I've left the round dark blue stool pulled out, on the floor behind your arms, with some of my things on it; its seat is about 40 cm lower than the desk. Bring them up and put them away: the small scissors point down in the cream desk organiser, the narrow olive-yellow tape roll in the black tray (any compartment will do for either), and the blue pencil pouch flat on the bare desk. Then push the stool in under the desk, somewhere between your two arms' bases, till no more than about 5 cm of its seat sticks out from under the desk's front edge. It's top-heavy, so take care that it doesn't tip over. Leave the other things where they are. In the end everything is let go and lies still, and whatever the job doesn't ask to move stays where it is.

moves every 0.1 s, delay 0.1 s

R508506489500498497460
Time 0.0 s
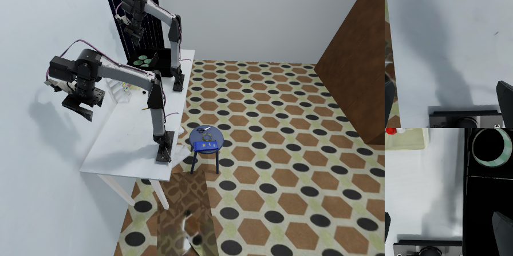C551 R400635552452588502504500600087 L390633377451587504509501600087

R515513477500497494460
R515510478501497495466
R519506477501498496488
R523507476502498496494
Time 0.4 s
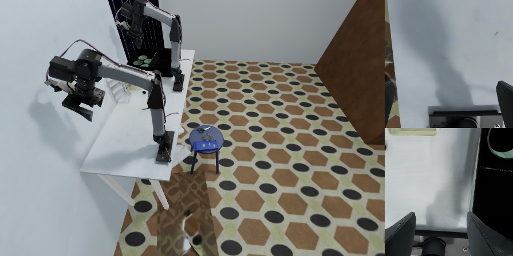C551 R403640545459591499499500600037 L390633377451587504509501600087

R527511470502496494500
R521507478502498496500
R521508479502498497500
R523511477502497496500
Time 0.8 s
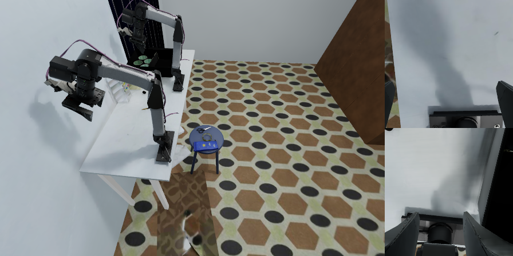C551 R410645536467594498493499600037 L390633377451587504509501600087

R527513472502495495500
R521509480502497497500
R522510481502497497500
R524512479502496496500
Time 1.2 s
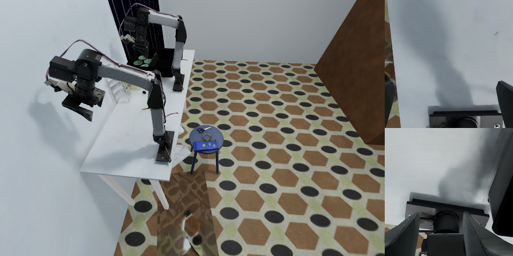C551 R418650528474597498485498599037 L390633377451587504509501600087

R528515475502495496500
R521510482501497497500
R522510483501497498500
R524513480501496497500
